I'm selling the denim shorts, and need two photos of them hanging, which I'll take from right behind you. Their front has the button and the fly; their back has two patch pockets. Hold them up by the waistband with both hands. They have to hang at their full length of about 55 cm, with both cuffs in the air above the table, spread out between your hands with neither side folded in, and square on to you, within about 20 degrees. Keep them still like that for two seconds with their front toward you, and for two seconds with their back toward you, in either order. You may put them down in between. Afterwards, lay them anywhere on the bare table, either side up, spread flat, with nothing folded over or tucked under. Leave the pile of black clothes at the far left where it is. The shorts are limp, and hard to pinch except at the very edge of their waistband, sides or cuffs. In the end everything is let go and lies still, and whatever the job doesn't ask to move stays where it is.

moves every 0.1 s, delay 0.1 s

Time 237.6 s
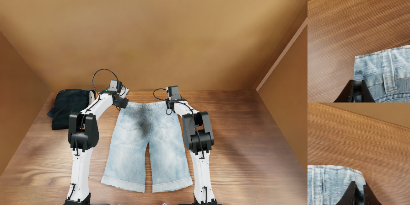C552 R526699410508572569597478511009 L442699406508587548594510466009

R506519503493501503492 L500516500493497495492
R506519503493500503492 L500515500493497495492
R506521502493501502492 L501517500493496495492
R506522502492501502492 L501519499493496494492
R506522501492501502492 L501518498493496494492
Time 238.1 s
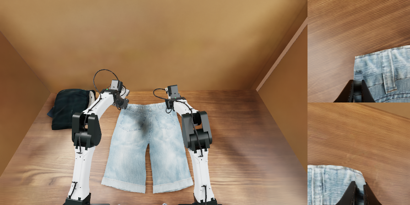C552 R526702410508576565597479513009 L442702406507590542594508466009

R506520501493501502492 L501516498494496494492
R506518501494501503492 L501514498495496495492
R506516501495501503492 L501513499496497495492
R506516500496501503492 L501512499496497495492
R506516500496501503492 L501512499496497495492
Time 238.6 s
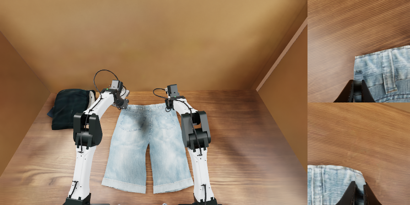C552 R526703410508577563597479514009 L442703406507591540594507466009

R506516500496501503492 L501511499496497495492
R506513500497501502492 L502510498497497495492
R505508499 L501506499498497497492
R504503500 L500502499
R503501500
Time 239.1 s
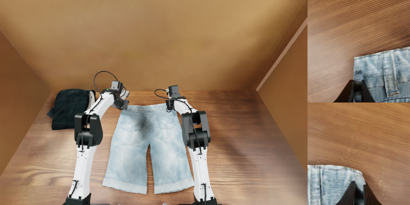C552 R527707410505579561597482515009 L442706405511592537595502468009

R502501500
R502501500
R502501500
R502501500
R502500500
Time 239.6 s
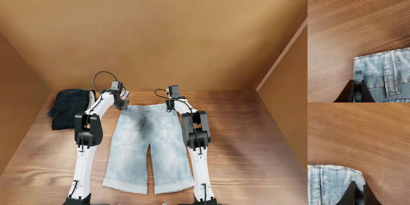C552 R527707410505579560597482515009 L442706405511592537595501469009

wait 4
R502501500500501499508 L499501500500500500508
hold
R502502500500501499514 L498502500500500500514
R501502500500500499508 L499502501500500501507
R499500498499498499512 L499502500500501501511
R494498496499495499508 L500500500501502501507
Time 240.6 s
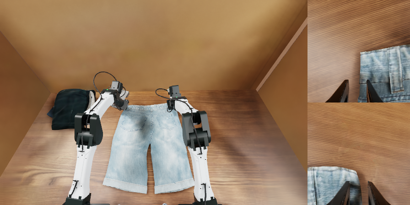C552 R530707410509579560598482508022 L442707405511593536596500471021

R492484489499494499514 L500488496501503501514
R489472482499492499509 L500479491501503501509
R492459468499493500509 L498464481501502501510
R495447459501493501505 L496449473502502501507
R500447457502495501500 L494444471504501501506
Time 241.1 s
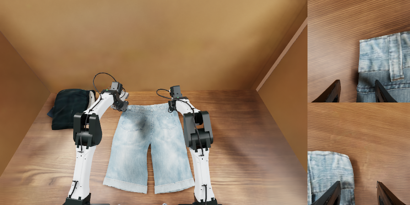C552 R533703403512581557598481506040 L441705399510594532596499471039

R504455458503496501500 L492446472507501500500
R506470458501496500500 L490455471506500500500
R507480458500497500500 L488466468505499501500
R507481458500497500500 L487471467504499501500
R507478459501497501500 L487472465504499501500
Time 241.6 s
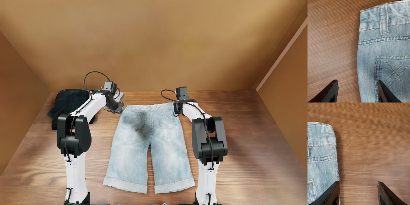C552 R540692387517581556598481499040 L437693386510594533596500473042

R508475459502496501500 L486470466505499501500
R508475459503496501500 L485470465505499501500
R507478459502496501500 L486471465505499501500
R506481458501496501500 L486473465505499501500
R507483458501496501500 L487474465505499501500
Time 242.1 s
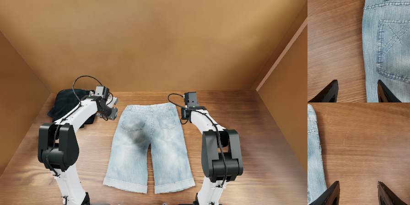C552 R549685372520580557598481491040 L431686371508594534597500477042

R507485456500496500500 L486475464505499501500
R507486456499496500500 L487476465505499501500
R505488459499496500500 L488479468504500501500
R502491464499495500500 L490482471504500501500
R499494469499494501500 L492486474503501501500
